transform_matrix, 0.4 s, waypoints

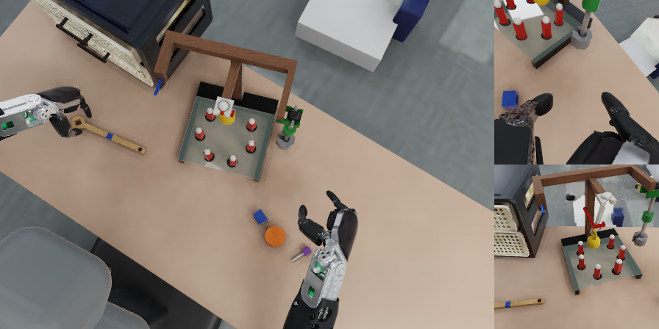R 418 -324 145, 55 48 -68, 76 -64 16, 53, tips 22 9 163, 10 72 151, -2 34 79, -16 33 80, -26 24 71. L 393 252 49, 0 -18 -98, 100 -1 0, 33, tips -23 18 162, -10 62 148, 2 34 81, 17 32 80, 27 23 72. Camera 226 -231 1097, 21 8 -97, 39 -92 1
right matrix: 0.358 0.755 0.549 0.418 0.602 -0.636 0.482 -0.324 0.713 0.158 -0.683 0.145; gripper: 0.053; thumb: 0.022 0.009 0.163; index: 0.010 0.072 0.151; middle: -0.002 0.034 0.079; ring: -0.016 0.033 0.080; little: -0.026 0.024 0.071
left matrix: 0.014 1.000 -0.003 0.393 0.984 -0.014 -0.177 0.252 -0.177 -0.001 -0.984 0.049; gripper: 0.033; thumb: -0.023 0.018 0.162; index: -0.010 0.062 0.148; middle: 0.002 0.034 0.081; ring: 0.017 0.032 0.080; little: 0.027 0.023 0.072

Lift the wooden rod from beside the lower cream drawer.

right matrix: 0.357 0.757 0.547 0.417 0.602 -0.635 0.484 -0.324 0.714 0.157 -0.683 0.145; gripper: 0.059
left matrix: 0.012 1.000 -0.003 0.394 0.984 -0.012 -0.175 0.246 -0.175 0.000 -0.985 0.007; gripper: 0.030
